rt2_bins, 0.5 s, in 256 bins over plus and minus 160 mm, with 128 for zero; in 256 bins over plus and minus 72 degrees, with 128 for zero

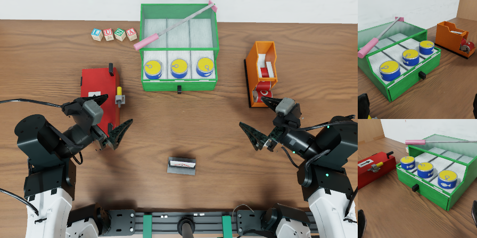R 277 -167 236, 65 73 -21, 74 -67 1, 94. L 280 184 233, 70 -69 -21, -70 -71 1, 93. Camera 72 39 785, 32 -2 -95, 0 -100 3

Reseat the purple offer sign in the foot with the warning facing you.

1 128 128 128 128 128 128 0 128 128 128 128 128 128 0
